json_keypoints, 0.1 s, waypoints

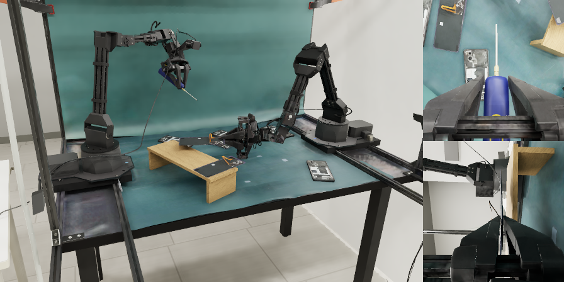R -36 50 110, 32 95 1, 3 -1 -100, 2. L 212 127 256, -39 -16 -90, -69 71 17, 27. Camera -1128 477 553, 88 -31 -36, -33 -94 1
{"right": {"points": [-74.8, -63.5, 109.4, -36.3, 50.1, 121.0, -35.5, 50.0, 99.3]}, "left": {"points": [259.5, 146.8, 364.5, 196.3, 143.7, 259.9, 228.4, 110.6, 251.9]}}

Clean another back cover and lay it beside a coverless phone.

{"right": {"points": [-79.4, -65.5, 117.6, -12.0, 33.5, 130.0, -11.5, 33.7, 110.0]}, "left": {"points": [259.5, 147.7, 364.3, 205.5, 134.3, 257.5, 219.2, 120.1, 254.3]}}
